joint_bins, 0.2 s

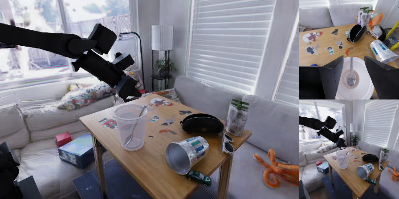R joints 1 80 65 -28 16 14, 398 -38 205, 72 -26 -65, -33 -94 1, 41. Camera 60 -449 402, 64 66 -39, 71 -70 -1

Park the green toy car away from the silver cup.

126 131 131 126 128 130 123
